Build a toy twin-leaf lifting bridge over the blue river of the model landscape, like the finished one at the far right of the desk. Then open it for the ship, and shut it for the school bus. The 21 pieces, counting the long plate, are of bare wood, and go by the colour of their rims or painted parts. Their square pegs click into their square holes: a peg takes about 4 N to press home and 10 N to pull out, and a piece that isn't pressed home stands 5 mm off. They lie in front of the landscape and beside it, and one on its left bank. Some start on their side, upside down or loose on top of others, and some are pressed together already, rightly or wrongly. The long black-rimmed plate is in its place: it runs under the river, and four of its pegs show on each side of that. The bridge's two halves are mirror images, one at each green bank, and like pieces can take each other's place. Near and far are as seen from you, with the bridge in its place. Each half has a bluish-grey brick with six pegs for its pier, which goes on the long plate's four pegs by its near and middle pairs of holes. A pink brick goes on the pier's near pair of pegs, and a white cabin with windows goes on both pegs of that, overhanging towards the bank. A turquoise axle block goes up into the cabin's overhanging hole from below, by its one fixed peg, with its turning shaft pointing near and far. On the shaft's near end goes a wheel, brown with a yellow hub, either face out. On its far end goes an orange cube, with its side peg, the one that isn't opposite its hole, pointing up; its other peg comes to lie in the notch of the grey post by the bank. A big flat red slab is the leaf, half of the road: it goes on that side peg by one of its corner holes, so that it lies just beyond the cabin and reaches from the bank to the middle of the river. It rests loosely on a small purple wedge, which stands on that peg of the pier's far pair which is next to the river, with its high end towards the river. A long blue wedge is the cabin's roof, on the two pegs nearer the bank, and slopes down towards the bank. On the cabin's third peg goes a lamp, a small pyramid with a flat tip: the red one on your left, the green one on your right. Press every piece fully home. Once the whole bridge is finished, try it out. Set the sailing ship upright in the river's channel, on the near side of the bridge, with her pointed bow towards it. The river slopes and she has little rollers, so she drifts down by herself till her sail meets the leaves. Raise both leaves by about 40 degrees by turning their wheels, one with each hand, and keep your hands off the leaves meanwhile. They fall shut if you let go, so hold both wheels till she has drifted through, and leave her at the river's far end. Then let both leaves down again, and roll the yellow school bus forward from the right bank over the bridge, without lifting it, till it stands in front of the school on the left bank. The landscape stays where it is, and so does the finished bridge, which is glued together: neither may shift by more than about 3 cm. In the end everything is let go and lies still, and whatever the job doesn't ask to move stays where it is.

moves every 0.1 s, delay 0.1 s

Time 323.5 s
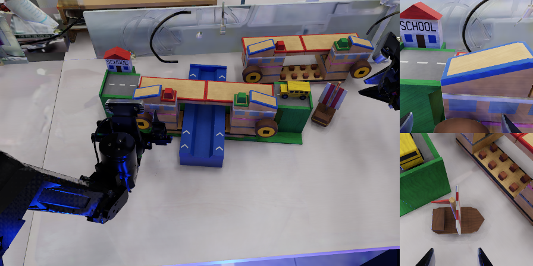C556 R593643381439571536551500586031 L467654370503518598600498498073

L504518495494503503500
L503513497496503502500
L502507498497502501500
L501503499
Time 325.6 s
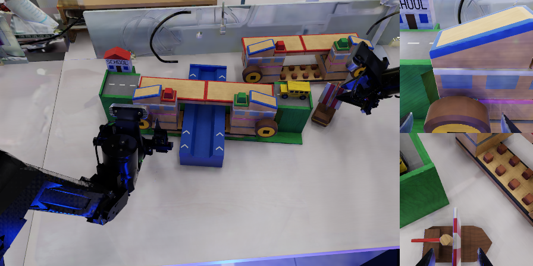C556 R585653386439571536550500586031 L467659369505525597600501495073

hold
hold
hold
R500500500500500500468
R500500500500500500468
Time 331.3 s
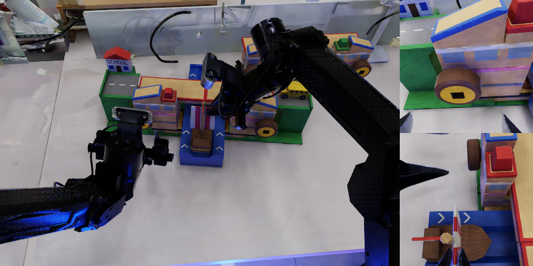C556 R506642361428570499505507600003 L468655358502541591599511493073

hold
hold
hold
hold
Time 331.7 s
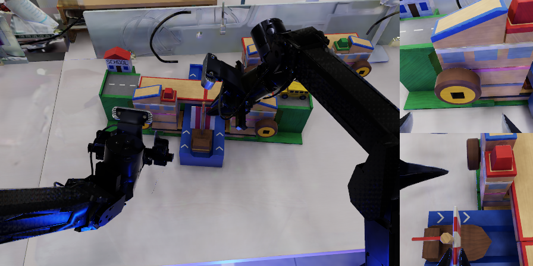C556 R506642360429570499505507600003 L468655358502541591599511493073

hold
hold
hold
hold
R501499500501500500518
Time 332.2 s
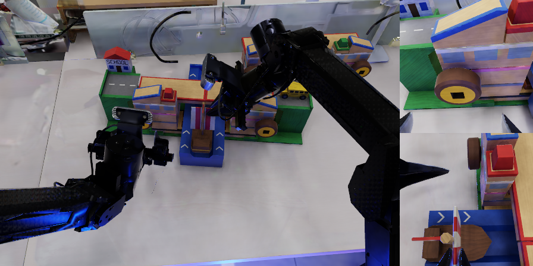C556 R506642360429570499505506600003 L468655358502541591599511493073

R501499500501500500518
R501499501500500500512
R501502500
R501503500
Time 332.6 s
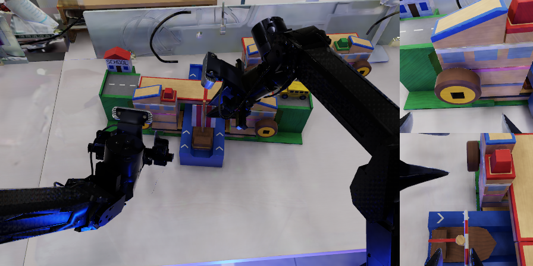C556 R506640360429570500505505600019 L468655358502541591599511493073

R500504500
R500503500
hold
hold
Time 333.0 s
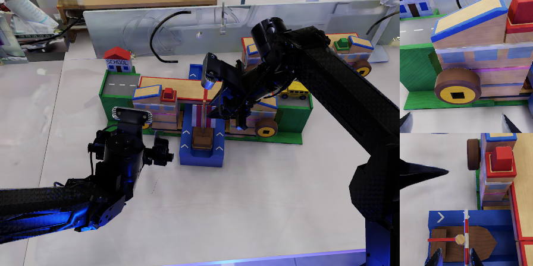C556 R506641360429570500505506600019 L468655358502541591599511493073

hold
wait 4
R511490499501501500540
R522479498501502500540
R528472496504512501535
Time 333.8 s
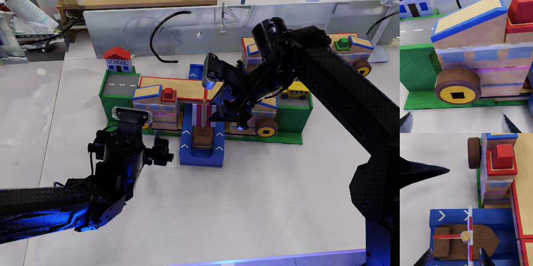C556 R509639360429571500506506600053 L468655358502541591599511493073

R528470494507521502516
R524480496511533503506
R522491498513541504500
R522500501514545505500
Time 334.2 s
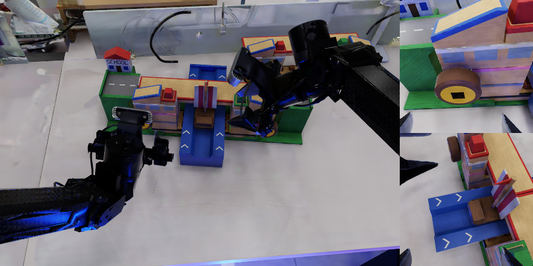C556 R520633355434568531541498591069 L468655358502541591599511493073

R523503502515547506500
R524509502515547506500
R525512501515546506500
R526516500515544506500
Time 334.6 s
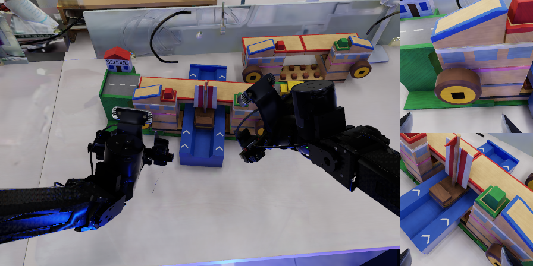C556 R528640352461558571583488555069 L468655358502541591599511493073

R527519499515544506500
R525521499514540506500
R524524499513536505500
R519518506510526504500
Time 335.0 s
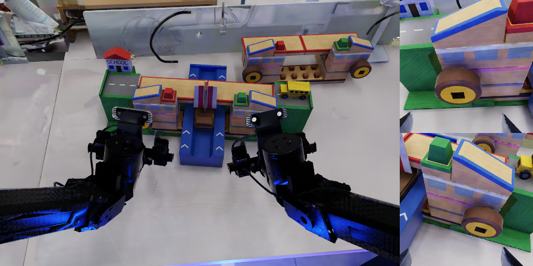C556 R536653350497547588599487510069 L468655358502541591599511493073

R515511513508517504500
R509501511507509503500
R505495505505505502500
R503493502504504501500
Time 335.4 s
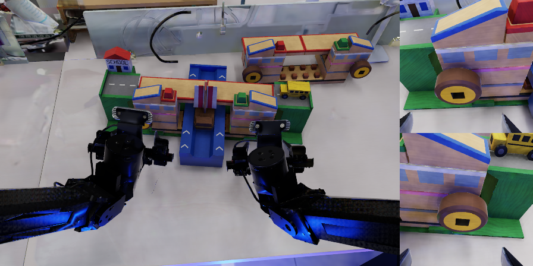C556 R538657353507542590599489498069 L468655358502541591599511493073

R504495501503503500500
R504495501503503500500
R504495501502503500500
R503497501
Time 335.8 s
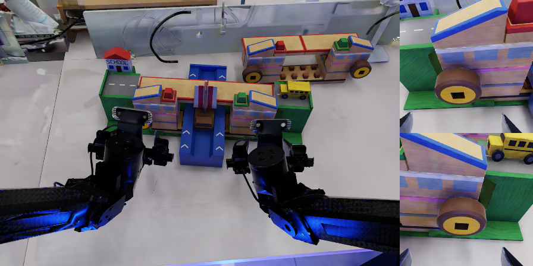C556 R539656353508541591599489496069 L468655358502541591599511493073

R501499500
R501499500
hold
hold
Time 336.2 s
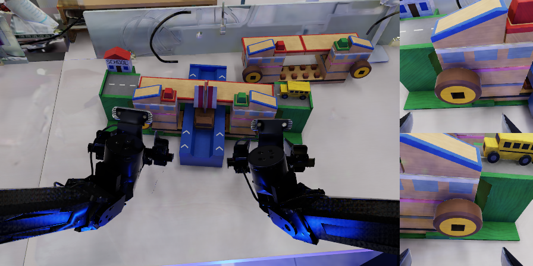C556 R539656353509541591599489495069 L468655358502541591599511493073

R501503510 L500504509
R502507519 L500508519501499499500
R502510523 L501509523
R501510523 L502507523
R500507519 L503504519
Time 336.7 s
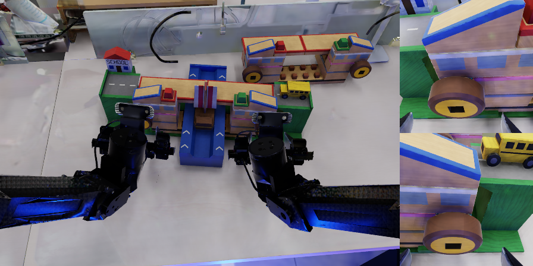C556 R540658360511541591599490493069 L468659364500541591599510495073

R499505515 L502504515
R498503508 L502501508
R498501503 L502499503
R498500501 L501498501
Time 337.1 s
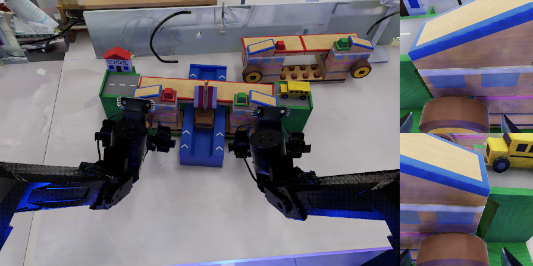C556 R541660364511541591599490493069 L467661369500540592599509495073

R498500501
hold
hold
hold
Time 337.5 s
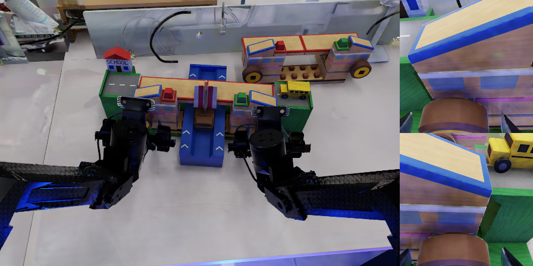C556 R540660364510541591599490494069 L468660369501540592599509495073

hold
hold
R500501500501500500460 L500500500500500500460
R500501500501500500460 L500500500500500500460
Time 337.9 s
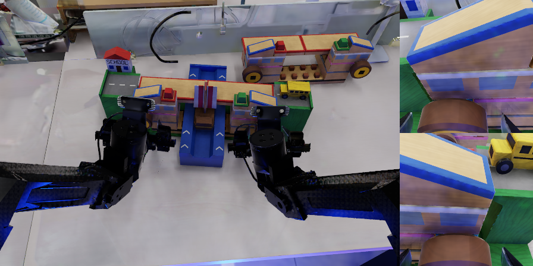C556 R540660365509540591599490494062 L468660369502540592599509494067

R501501500500500500460 L500500500500500500460
R500501499500500500460 L500500500500500500460
R500501499500500500460 L500500500500500500460
R500501500500500500460 L500500500500500500460
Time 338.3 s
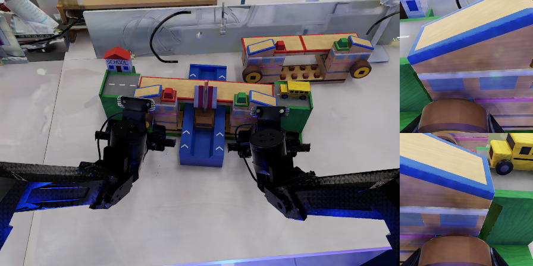C556 R540660365509540591599490494051 L468660369501540592599509494051

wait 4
R500500500500500504490 L500500500499500497490
R500500500500500507490 L500500500499500493490
R499501499501499512490 L501500500499501489490
R499501499501499515490 L501500500499500486490
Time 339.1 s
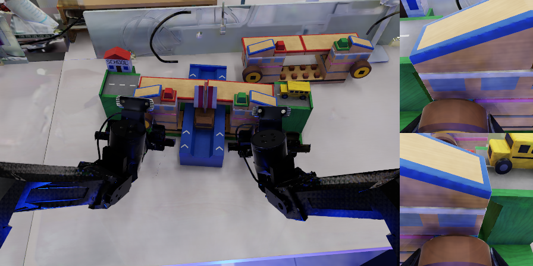C556 R540660365508540592600494494051 L468660369503540592600505494051

R498500499501499517490 L501500500498500484490
R498500500500500517490 L501500500498500483490
R498501500501500517490 L501500500498500482490
R499501499501500517490 L501500499498500483490
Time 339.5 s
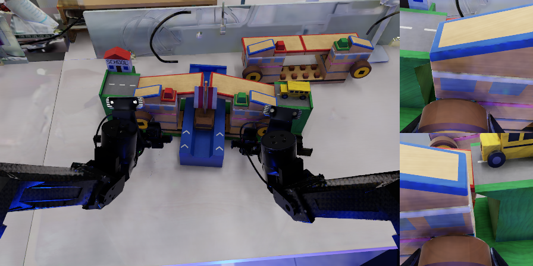C556 R540660365500539592599514494051 L468660369511540591599486494051

R498500499501499517490 L501500499498500483490
R498500499501499517490 L501500500498500483490
R499500499501499517490 L501500500498500483490
R499500500500500517490 L501499500499500483490
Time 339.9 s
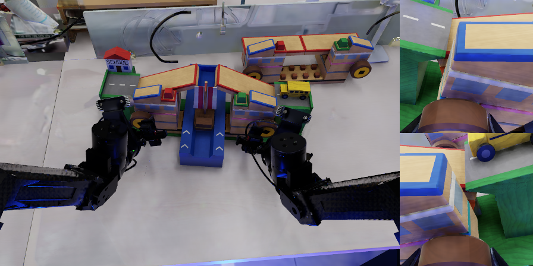C556 R540660365490536593593537496051 L468660369520538590593464494051

R499500500500500516490 L501499500499500483490
R499500500501500516490 L501499500499500484490
R499500500501500514490 L501499500499500487490
R499500500501500511490 L501499500499500489490
